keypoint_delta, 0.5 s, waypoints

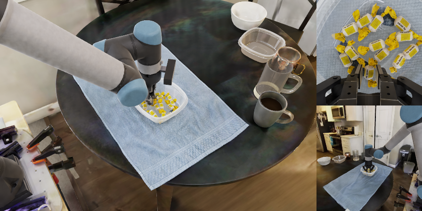R -27 733 612, 1 100 0, -18 0 -98, 22. Camera 768, 0 79 62, 100 0 0

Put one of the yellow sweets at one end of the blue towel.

R499509500500501500500501500
